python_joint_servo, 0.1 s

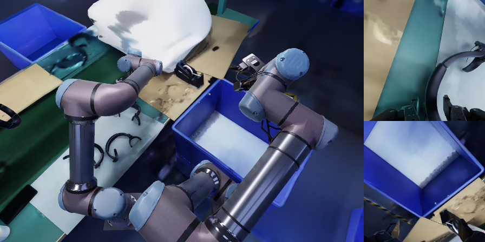R joints 46 -127 109 -94 -71 -41, 373 -305 433, 49 0 -87, -1 100 -1, 87. L joints 77 -46 71 -85 -87 -83, 622 264 34, -47 18 -87, -81 30 50, 40. Camera -146 -21 1048, 52 -2 -85, -3 -100 0
right.servo_j([0.796, -2.217, 1.910, -1.642, -1.231, -0.708])
right.gripper.move(0.087)
left.servo_j([1.349, -0.807, 1.240, -1.481, -1.511, -1.447])
left.gripper.move(0.040)

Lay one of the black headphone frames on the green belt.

left.servo_j([1.349, -0.809, 1.261, -1.500, -1.511, -1.447])
left.gripper.move(0.000)
